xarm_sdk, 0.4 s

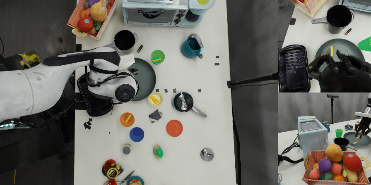R 644 12 84, 5 43 -90, 99 -12 0, 34. Camera 657 -183 938, 3 7 -100, 95 -32 0
arm.set_servo_cartesian([643.6, 11.7, 83.7, 179.8, -25.6, 83.2])
arm.set_gripper_position(330)

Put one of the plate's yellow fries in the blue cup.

arm.set_servo_cartesian([649.8, 14.4, 49.3, 179.9, -25.6, 83.5])
arm.set_gripper_position(334)
